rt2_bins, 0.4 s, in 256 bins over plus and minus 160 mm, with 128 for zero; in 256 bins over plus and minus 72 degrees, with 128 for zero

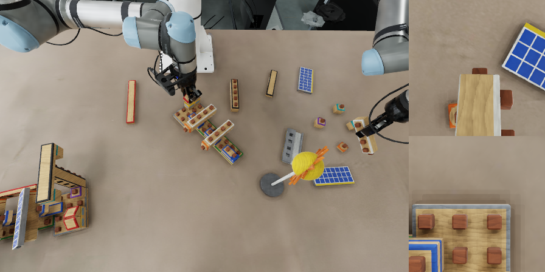R 332 3 77, -3 4 -100, -78 -63 0, 32. L 543 599 152, 0 -1 -100, 49 -87 1, 44. Camera 800 5 697, -43 7 -90, 6 100 5

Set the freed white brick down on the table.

0 128 129 127 128 128 128 253 128 128 128 128 128 128 246
